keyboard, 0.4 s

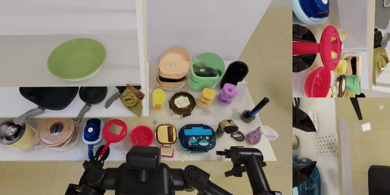R 531 1250 340, 1 95 31, -100 -1 5, 71. L -299 1163 355, 36 21 91, 93 0 -36, 26. Camera 1321, -2 83 55, 100 2 0

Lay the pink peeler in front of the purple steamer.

R> a1 r16 s2 e1 L> x26
